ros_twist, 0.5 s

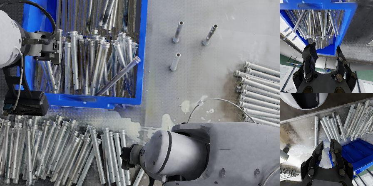R 242 7 59, -5 32 -95, 16 94 30, 21. L 435 200 225, 22 -13 -97, -3 99 -14, 60. Camera 248 -5 968, 16 1 -99, 9 -100 0

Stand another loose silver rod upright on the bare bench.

right_twist: {linear: {x: -0.005, y: 0.019, z: -0.017}, angular: {x: -0.26, y: -0.19, z: 0.27}}
right_gripper: {position: 0.020}
left_twist: {linear: {x: 0.000, y: 0.000, z: 0.000}, angular: {x: 0.00, y: 0.00, z: 0.00}}
left_gripper: {position: 0.060}
